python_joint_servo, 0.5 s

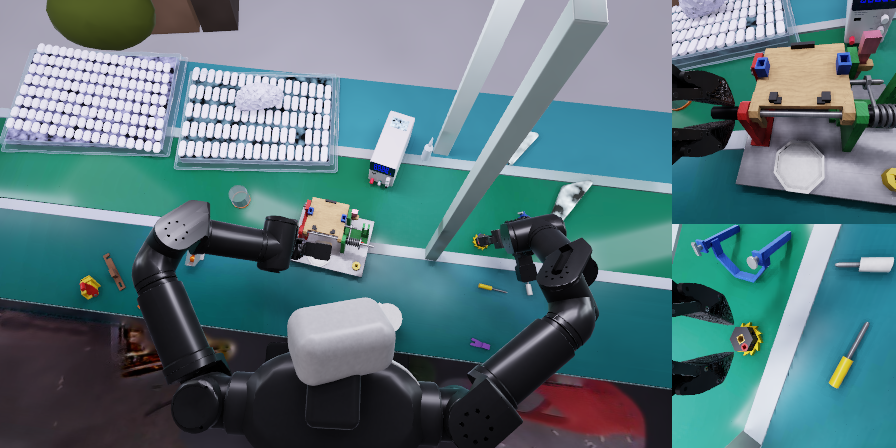R joints -103 -50 150 -68 72 -29 -10, 494 -469 62, 25 7 -97, -27 96 0, 35. L joints 79 149 50 -114 60 57 15, 482 154 106, 50 -1 -86, -85 14 -50, 18. Camera 49 -5 1389, 34 2 -94, 5 -100 0
right.servo_j([-1.804, -0.865, 2.616, -1.193, 1.263, -0.499, -0.177])
right.gripper.move(0.035)
left.servo_j([1.380, 2.606, 0.864, -1.992, 1.042, 0.993, 0.261])
left.gripper.move(0.018)

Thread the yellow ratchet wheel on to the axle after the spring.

right.servo_j([-1.759, -0.849, 2.600, -1.168, 1.239, -0.478, -0.154])
right.gripper.move(0.053)
left.gripper.move(0.000)
